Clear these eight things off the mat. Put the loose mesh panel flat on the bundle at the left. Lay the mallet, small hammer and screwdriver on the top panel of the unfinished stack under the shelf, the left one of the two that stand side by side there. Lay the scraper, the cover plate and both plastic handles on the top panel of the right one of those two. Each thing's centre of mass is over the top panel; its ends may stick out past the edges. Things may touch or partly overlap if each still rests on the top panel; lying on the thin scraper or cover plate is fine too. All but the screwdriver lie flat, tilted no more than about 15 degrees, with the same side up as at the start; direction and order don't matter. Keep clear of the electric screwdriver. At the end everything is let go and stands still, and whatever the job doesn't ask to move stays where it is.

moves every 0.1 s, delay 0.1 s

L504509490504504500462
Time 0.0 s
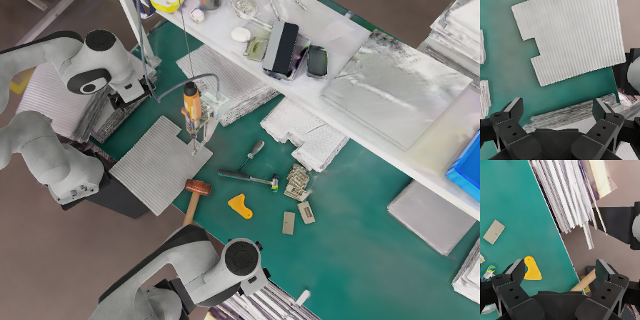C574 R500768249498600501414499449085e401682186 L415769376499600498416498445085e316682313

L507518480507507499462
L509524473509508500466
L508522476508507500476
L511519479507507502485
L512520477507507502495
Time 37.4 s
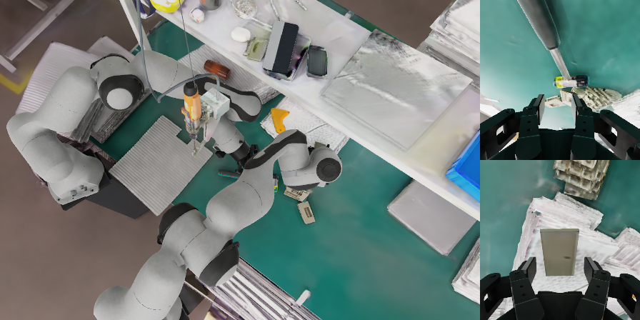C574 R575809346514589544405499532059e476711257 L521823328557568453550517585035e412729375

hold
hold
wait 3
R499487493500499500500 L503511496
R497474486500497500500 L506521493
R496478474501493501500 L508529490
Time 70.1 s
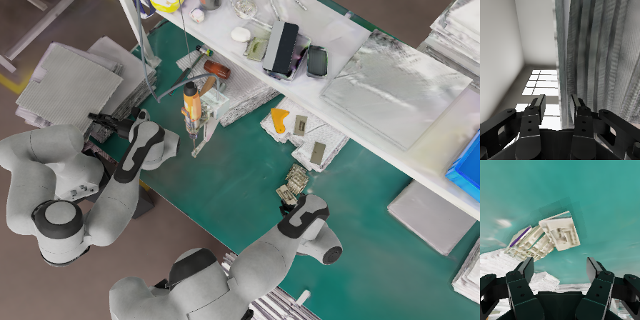C574 R550824305475573563407501462064e486700228 L368796374405496531496600501032e385732264

R496514503502483500500 L525489493
R496522505501486501500 L518486494501500501540
R496527506501489501500 L513485496501500500540e495501497
R495524507500493500500 L505491498500500500540
R496517507 L502496500500501500540
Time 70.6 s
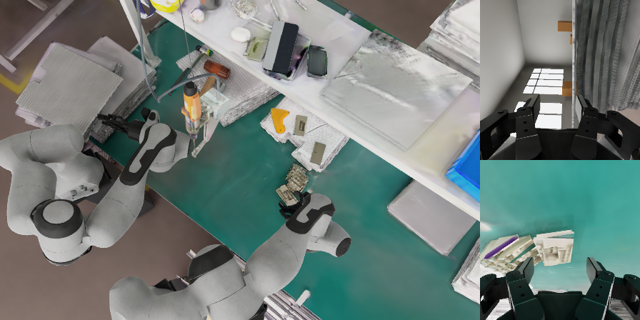C574 R547836307460571558419501442064e493709230 L376791371405496531497600502054e385732265

R499506503500499500460 L500499500500500501531
R500501500500500500460 L500499501500500500522
R501499499500500500460 L500499501500500500512
R500499499500500500460
R499499500500500500460
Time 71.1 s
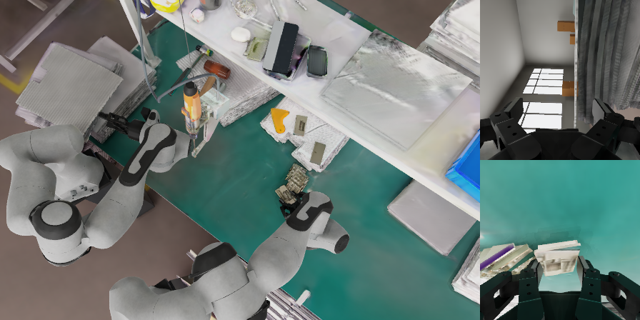C574 R547838308460571557419502441040e495711231 L376791371405496531496600502085e384732264

R500499500500500500460
R500491499500500500460
R500483499500500500460
R499486499
R499490500
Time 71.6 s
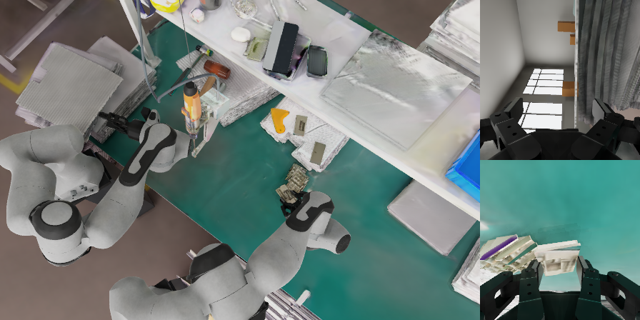C574 R547833308460571558419502441040e493709231 L376790371405496531496600502085e384732264

R499493499
R500489500
R499488499
R499493499
R499494499
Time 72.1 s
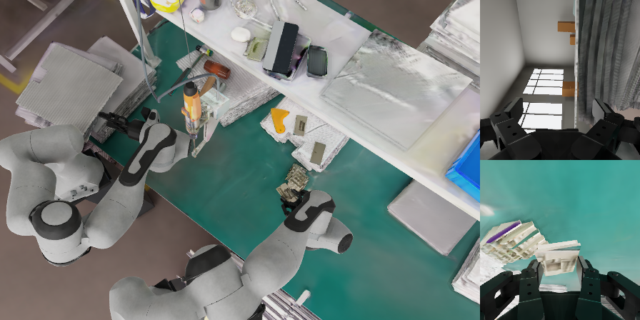C574 R547829308460571558419502441040e492706230 L376790372405496531496600502085e384732264

R500493500
R499491500
R499495499
hold
hold
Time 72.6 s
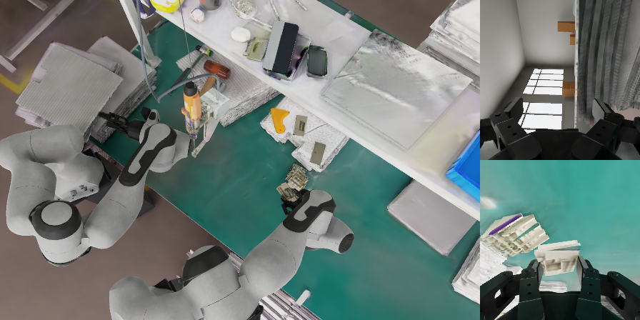C574 R547826308460571558419502441040e490704229 L376790372405496531496600502085e384732264

hold
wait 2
R505481510500507500490
R510463519500514501490
R511455525500519500490
R509466523499519500490
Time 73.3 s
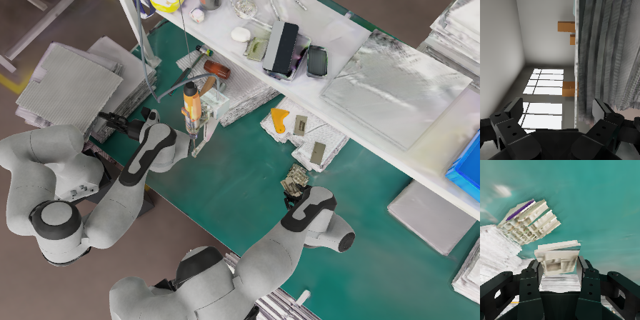C574 R550813315469571563410500456040e486700229 L376790372405496531496600502085e384732264

R509479521499519500490
R509479520498519500490
R508479517497519500490
R505482516496519500490
R505490515495519500490
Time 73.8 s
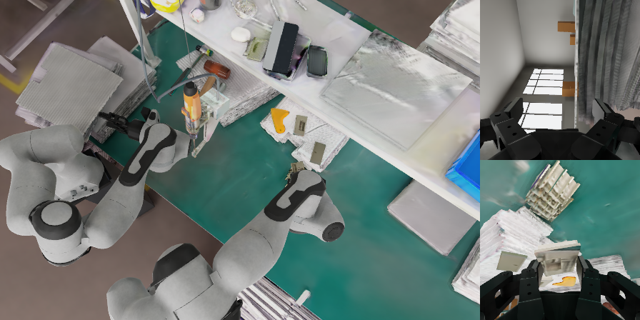C574 R555802325492574567400498490040e477694232 L376790372405496531496600502085e384732264

R507494515494518500490
R511496520495517500490
R516496524496517500490
R521497527498515499490
R522498528499511499490
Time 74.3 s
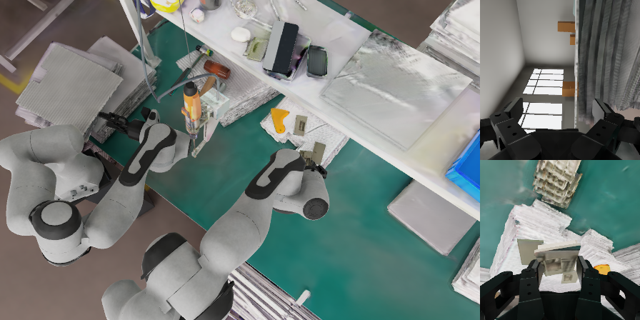C574 R561799336512579561402498522040e474695239 L376790372405496531496600502085e384732264

R523497527500509499490
R523497527501509498490
R522498528502508498490
R521498529502507498490
R524499528502507498490
